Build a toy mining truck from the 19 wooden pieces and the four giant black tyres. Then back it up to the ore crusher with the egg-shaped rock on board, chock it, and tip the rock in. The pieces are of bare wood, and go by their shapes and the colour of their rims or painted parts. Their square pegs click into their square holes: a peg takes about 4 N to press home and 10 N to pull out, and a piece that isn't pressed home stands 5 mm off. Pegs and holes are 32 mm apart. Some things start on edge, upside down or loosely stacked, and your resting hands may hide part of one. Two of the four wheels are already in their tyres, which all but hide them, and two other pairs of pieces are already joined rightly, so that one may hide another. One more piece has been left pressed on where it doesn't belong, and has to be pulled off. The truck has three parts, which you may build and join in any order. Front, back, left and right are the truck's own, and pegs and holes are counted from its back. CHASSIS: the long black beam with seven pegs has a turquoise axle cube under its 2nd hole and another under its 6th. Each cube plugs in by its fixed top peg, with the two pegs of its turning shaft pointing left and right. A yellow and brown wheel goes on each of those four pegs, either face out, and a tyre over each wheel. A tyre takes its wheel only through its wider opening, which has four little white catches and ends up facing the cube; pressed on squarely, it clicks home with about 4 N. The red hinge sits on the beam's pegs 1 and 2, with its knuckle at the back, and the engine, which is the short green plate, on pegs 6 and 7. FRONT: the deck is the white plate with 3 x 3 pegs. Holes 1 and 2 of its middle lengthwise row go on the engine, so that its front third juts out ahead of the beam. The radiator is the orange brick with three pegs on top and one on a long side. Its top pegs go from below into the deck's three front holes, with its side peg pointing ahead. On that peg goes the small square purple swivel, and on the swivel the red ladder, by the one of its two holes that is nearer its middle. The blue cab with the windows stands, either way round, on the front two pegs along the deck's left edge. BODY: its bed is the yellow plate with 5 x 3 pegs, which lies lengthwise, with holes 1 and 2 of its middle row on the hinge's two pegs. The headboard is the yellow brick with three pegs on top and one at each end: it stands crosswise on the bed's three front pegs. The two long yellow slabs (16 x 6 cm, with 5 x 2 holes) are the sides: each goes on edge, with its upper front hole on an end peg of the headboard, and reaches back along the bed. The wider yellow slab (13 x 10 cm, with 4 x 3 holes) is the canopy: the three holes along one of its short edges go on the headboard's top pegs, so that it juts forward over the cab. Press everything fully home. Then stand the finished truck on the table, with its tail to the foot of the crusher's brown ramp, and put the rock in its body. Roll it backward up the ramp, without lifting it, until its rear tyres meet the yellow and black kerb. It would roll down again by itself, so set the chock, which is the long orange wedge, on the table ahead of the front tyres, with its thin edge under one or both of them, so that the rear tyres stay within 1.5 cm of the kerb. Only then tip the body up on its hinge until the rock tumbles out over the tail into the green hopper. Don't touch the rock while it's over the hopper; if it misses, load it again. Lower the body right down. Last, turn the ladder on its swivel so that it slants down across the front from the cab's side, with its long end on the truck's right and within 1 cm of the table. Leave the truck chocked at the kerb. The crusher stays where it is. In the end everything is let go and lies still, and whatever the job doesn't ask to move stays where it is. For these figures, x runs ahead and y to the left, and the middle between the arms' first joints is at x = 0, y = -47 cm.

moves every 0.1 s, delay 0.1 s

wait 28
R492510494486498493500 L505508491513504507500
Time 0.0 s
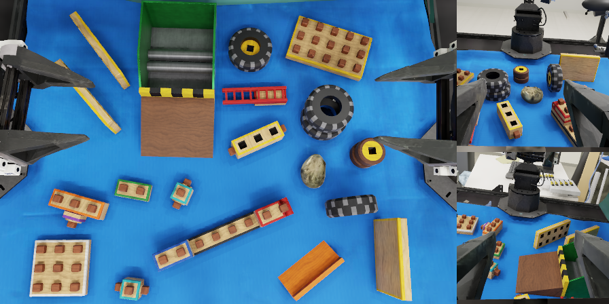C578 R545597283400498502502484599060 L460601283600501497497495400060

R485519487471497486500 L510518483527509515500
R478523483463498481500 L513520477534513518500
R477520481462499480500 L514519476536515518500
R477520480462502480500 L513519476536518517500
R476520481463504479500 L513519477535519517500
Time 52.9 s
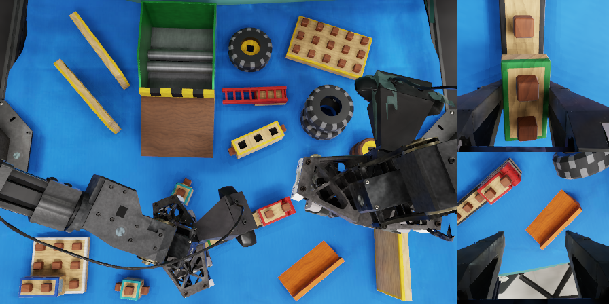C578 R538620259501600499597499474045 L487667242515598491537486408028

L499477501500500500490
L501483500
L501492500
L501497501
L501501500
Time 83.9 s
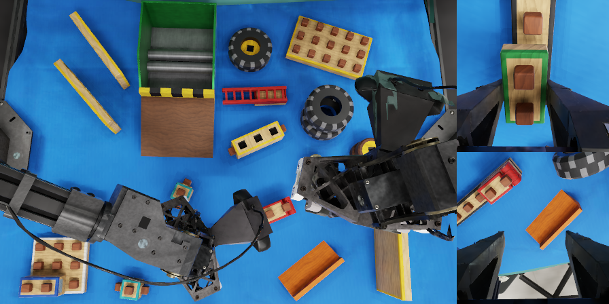C578 R538620259501600499597499474045 L487664244501600499539499408030

L499490495
L500490495
L500490495
L499491496
L499491495
L501485494497502497490
L502480492495502496490
L502481493496502496490
L501485495498502497490
L502489496498502497490
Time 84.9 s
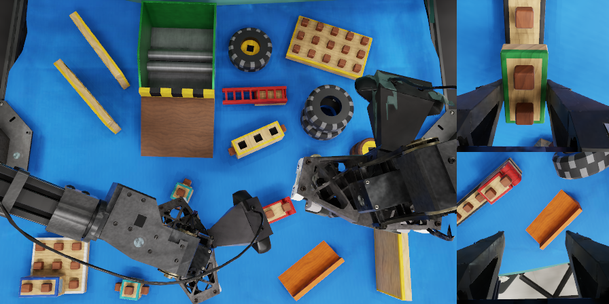C578 R538620259501600499597499474045 L487661242502600496539496408030

L501489496499502497490
L502489497499501497490
L500490498
L501489497
L501490497
L501489497499501497490
L501489498
L501490498
L501490498
L501489497
L501490498
L500493498
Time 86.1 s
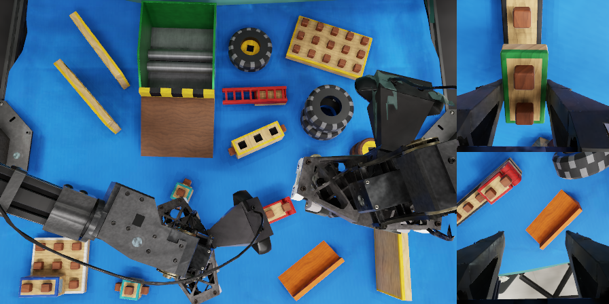C578 R538620259501600499597499474045 L487660242503600496538495408030

L500494498
L500494497
L500494497
L499494497
L500494498
L499494498
L499495498
L499495497
L499495498
L500494497
L499494497
L500494498
L500495498
L499495498
L500494497
L499495498
L499495498
L499495498
L499495498
L500494498
L499495497
L499494497
L500494497
L499495498
L500494498
L498498498500501500490
L498502499500501501490
L497505499
L497507499500501502490
L495512499501501504490
L494516500502501505490
L495516500502501504490
L496515499501501504490
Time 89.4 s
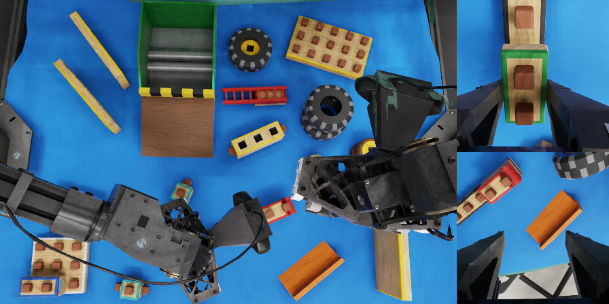C578 R538620259500600499597499474045 L486665242499600497538498408030

L496511499501501503490
L498507499
L498505498
L498505499
L497512499501501500490
L497518499501501498490
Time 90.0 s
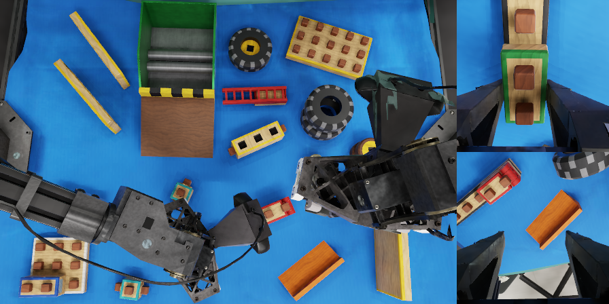C578 R538620259501600499597499474045 L486665242499600497538498408030

L496524498501502497490
L494529499501501497490
L494524499
L500500500500500500490
L500500500
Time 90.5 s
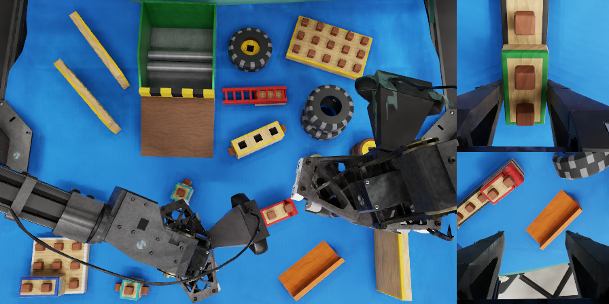C578 R538620259501600499597499474045 L487667242505600497538495408031

L498502501
L500502501
hold
R515500504 L499502500500500501517
R529500508 L499502500500500500517
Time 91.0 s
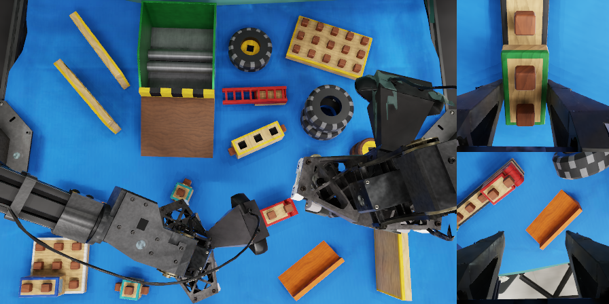C578 R539620259501600499597499474045 L487667242504600497538495408034

R538499511 L499486499500500500512
R540500510 L499469501
R527501508 L504457501500495500500
R513501504 L508453501499490499500
R505503501 L513467504499477499495
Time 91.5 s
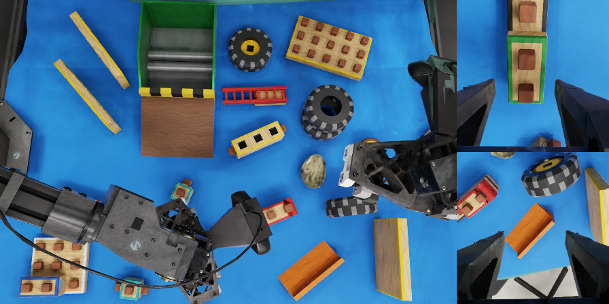C578 R551619263500600499597500474045 L488656242503600498547497412045

R502503501 L516481506498467499495
R501502501 L518490507498462499493
R502502501 L519497509499461500495
R502502500 L519500507499461501493
L519502507499461501495
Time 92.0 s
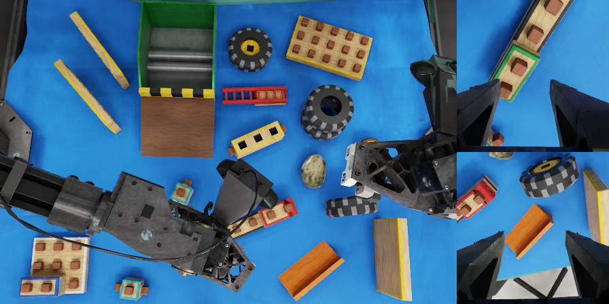C578 R552619263500600499597500474045 L496652245505600498586495449036

R501502500 L519501507499462501493
R502503501 L518502508498462501495
R502502500 L518501507498462501492
R501502501 L518501508499461501495
R501501501 L516507507499465501494
